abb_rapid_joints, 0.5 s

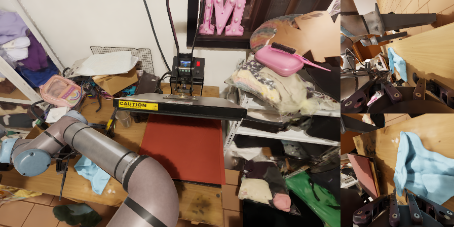R joints 154 -25 32 -74 -127 67, 364 387 81, 41 -55 -73, 3 81 -59, 27. L joints 144 -57 100 -76 -134 88, 283 610 86, 22 -89 -39, 27 44 -86, 74. Camera 73 1 752, 61 11 -78, 11 -99 -5
T_ROB_R: MoveAbsJ [154.4,-24.9,32.1,-73.5,-127.1,66.9], vmax, fine, tool0;
T_ROB_R: g_MoveTo 26.6;
T_ROB_L: MoveAbsJ [144.4,-57.0,100.0,-75.9,-134.1,87.9], vmax, fine, tool0;
T_ROB_L: g_MoveTo 73.7;

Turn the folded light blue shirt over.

T_ROB_R: MoveAbsJ [154.3,-25.2,32.2,-73.6,-127.0,66.9], vmax, fine, tool0;
T_ROB_R: g_MoveTo 27.1;
T_ROB_L: g_MoveTo 74.1;
